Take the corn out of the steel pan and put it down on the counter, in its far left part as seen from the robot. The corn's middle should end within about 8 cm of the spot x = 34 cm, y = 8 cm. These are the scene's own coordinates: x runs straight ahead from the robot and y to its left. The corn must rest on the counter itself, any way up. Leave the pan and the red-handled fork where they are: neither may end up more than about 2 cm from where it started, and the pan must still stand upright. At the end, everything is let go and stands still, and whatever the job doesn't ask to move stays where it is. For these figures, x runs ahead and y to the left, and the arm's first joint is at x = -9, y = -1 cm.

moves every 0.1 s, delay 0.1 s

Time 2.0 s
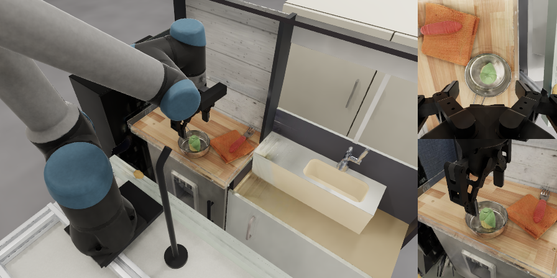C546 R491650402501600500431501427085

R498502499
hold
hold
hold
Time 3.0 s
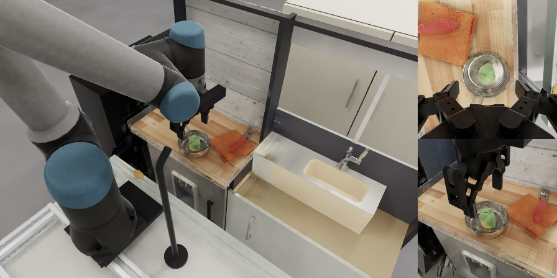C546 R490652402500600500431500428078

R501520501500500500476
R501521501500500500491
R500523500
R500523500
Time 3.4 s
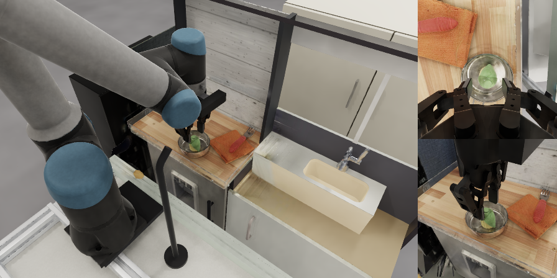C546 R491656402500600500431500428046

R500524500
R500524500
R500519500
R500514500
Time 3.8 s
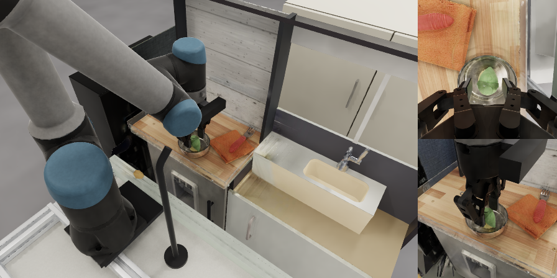C546 R491662402500600500431500428046

R500509500500500500460
R500506500500500500460
R500503500500500500460
hold
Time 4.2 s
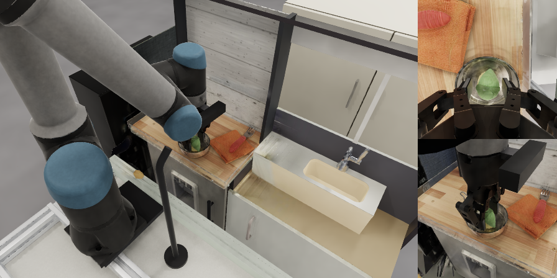C546 R491665402500600500431500428039

R500495500500500500468
R499489500500500500470
R499477501500500501470
R500466503500500500471
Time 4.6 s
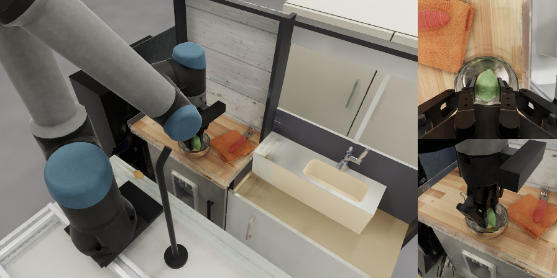C546 R491664402500600500431500427029

R500463507
R500463511
R500472510
R500481508
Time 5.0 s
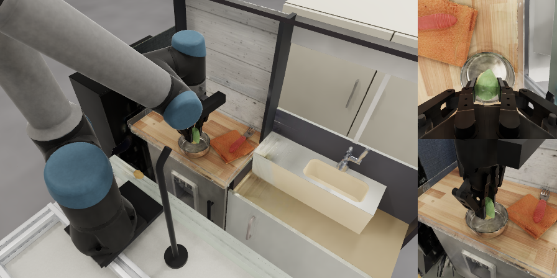C546 R490657404500600500431500427029

R501488505
R501493503
R501496502
R501498501
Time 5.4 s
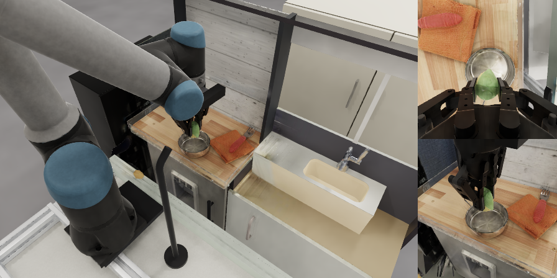C546 R490653405500600500431500427029

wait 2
R501502499
R500502499
R500502499
R500502499
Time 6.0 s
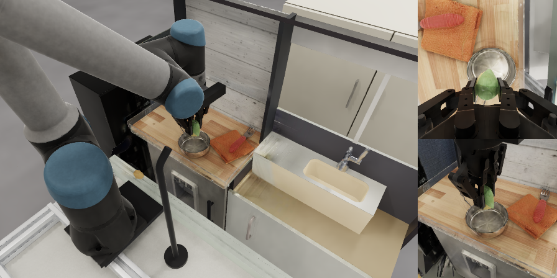C546 R491652406500600500431500428029

R499502499
R499502499
hold
hold
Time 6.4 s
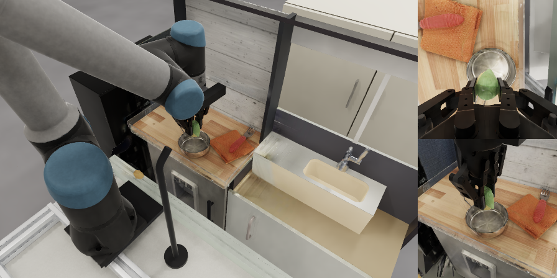C546 R491653405500600500431500428029

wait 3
R501499501
R501499505500504500490
R501499511500508500490
R502499518500514500490
R502499525501519499490
R502500532501524499490
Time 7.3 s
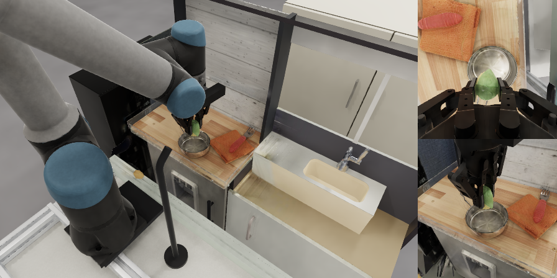C546 R490653407500600500427500432029

R502500538502527498490
R501501543502530498490
R499502547503532498490
R497503549503533499490
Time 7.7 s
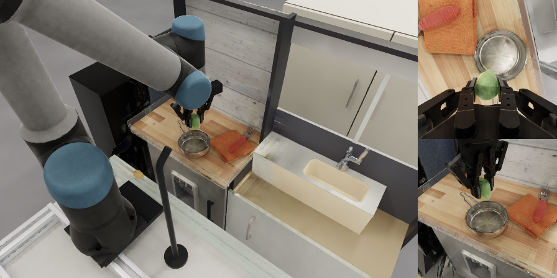C546 R491653415501600501414501449029

R495504549503533499490
R494505548503532499490
R493505545503530500490
R493505540503527500490
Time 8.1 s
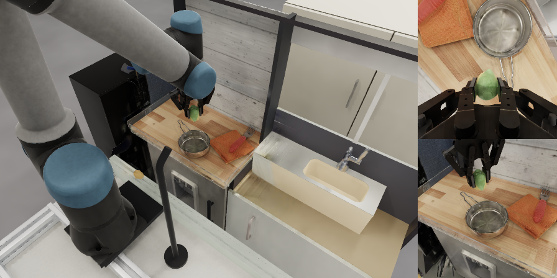C546 R490655426502600502403503474029

R493504534502522500490
R494502526502516500490
R496501517501510500490
R498500511501506500490
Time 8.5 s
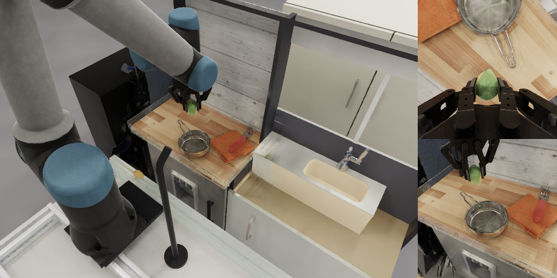C546 R488656434503600503400503493029

R499499507501503500490
R500499505
R500499504
R500499503
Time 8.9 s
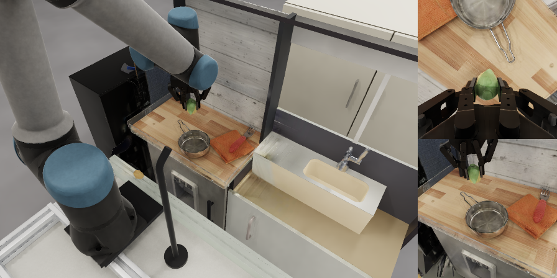C546 R488656436503600503400503497029

R500499502
hold
hold
hold
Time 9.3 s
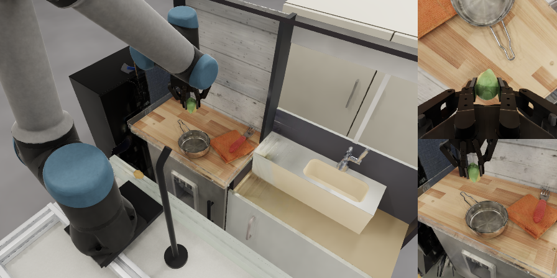C546 R488656436503600504400503498029

hold
R500504499
R500509499
R500513499
R500517499
R500518498
R499519498
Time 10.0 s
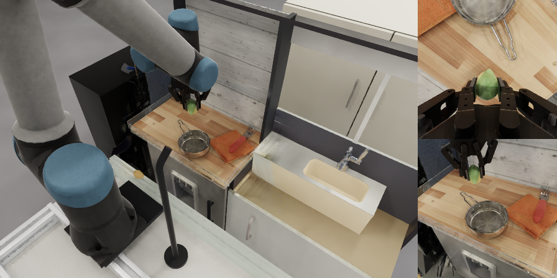C546 R488658437503600504400503497029

R499520498
R499520498
R499517498
R499513498
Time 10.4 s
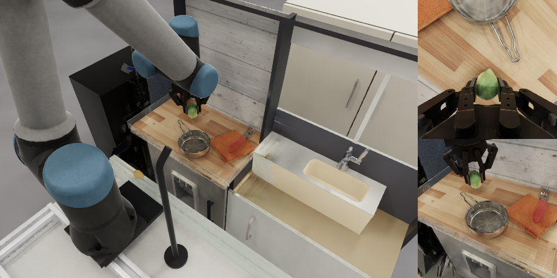C546 R488662437503600504400503497029

R499509497499500500517
R499505497499500500517
R499502497499500500517
R499499497499500500517
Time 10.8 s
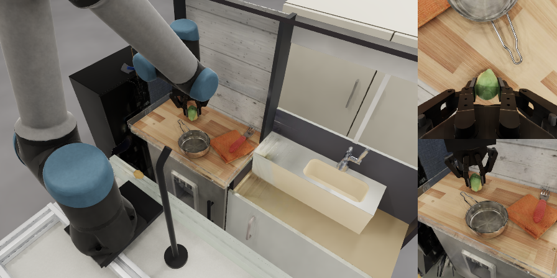C546 R488664437503600504400503497031

R498487498499500500513
R498475498
R498460497
R497448495
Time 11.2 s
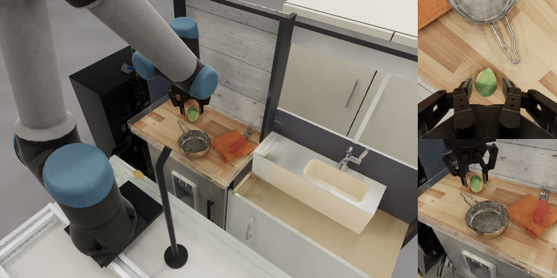C546 R488662437503600504400503497046

R493444488500500500539
R488442481500500500539
R487452479500500500539
R488461479500500500539
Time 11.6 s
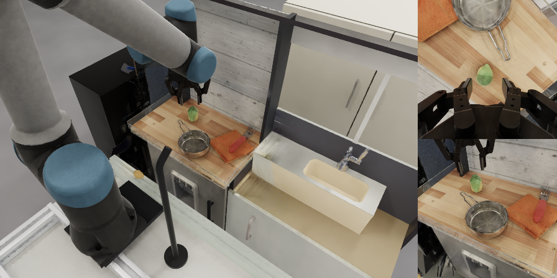C546 R487649435503600504400503497053

R491474484500500500525
R494485488500500500509
R496493492
R498497495
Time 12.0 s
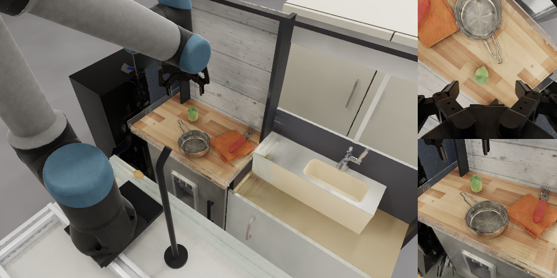C546 R484642431504600504400504497085

R499500496
R499500497
R499501497
R499501498
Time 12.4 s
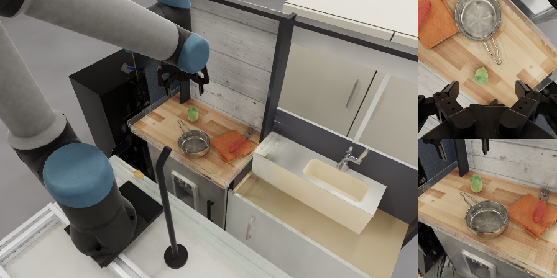C546 R484641430504600504400504497085

hold
hold
hold
hold
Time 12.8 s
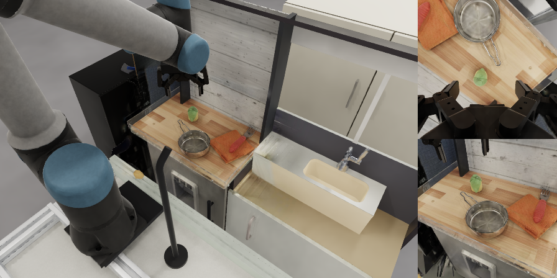C546 R484641430503600504400503497085

hold
hold
hold
hold
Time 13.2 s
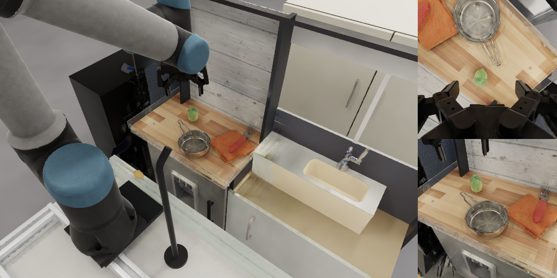C546 R484641430503600504400503497085

hold
hold
hold
hold
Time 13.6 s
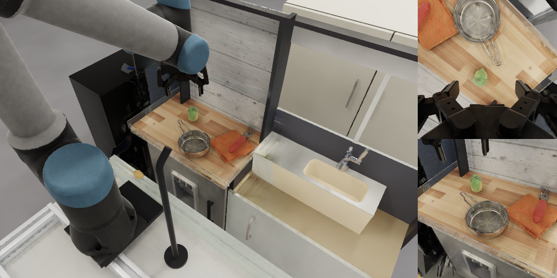C546 R484641430503600504400503497085

hold
hold
hold
hold
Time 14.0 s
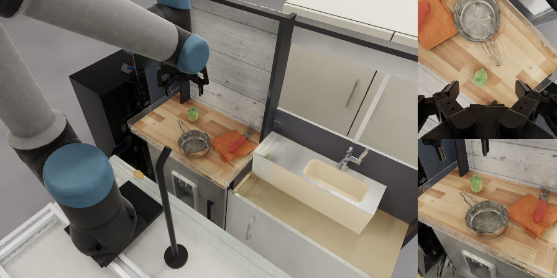C546 R484641430503600504400503497085

done
